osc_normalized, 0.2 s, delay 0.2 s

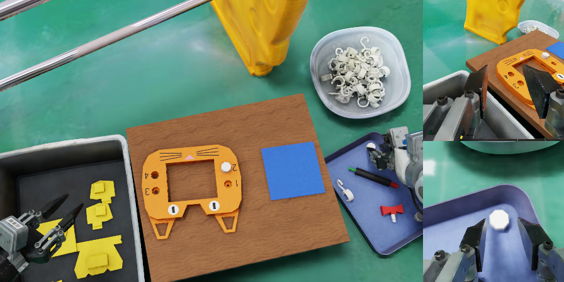R 433 -434 38, 57 0 -82, 2 -100 1, 34. L 370 268 323, 63 -71 -32, -70 -69 17, 35. Camera 114 61 1193, 35 -8 -94, -21 -98 0

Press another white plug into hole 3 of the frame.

[0.012, -0.001, -0.015, 0.000, 0.000, 0.000, 0.33, 0.000, 0.000, 0.000, 0.000, 0.000, 0.000, 0.30]
